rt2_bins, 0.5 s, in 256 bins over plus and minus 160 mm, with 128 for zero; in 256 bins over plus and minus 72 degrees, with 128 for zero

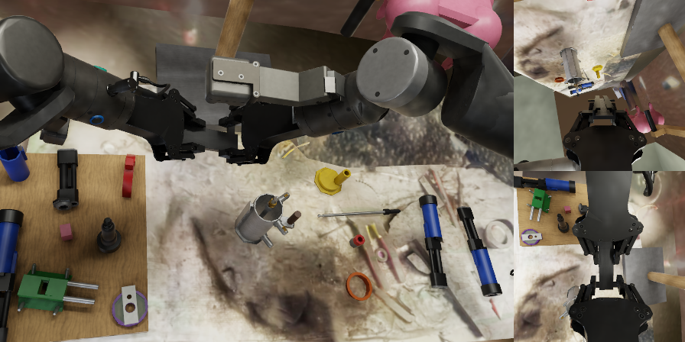R 444 60 228, 25 45 -86, 96 -4 26, 37. L 448 102 222, 16 -74 -66, 96 -4 27, 28. Camera 154 193 707, 43 -30 -85, -11 -95 28

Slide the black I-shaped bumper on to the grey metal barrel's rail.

0 123 118 146 128 128 128 121 128 128 128 128 128 128 255
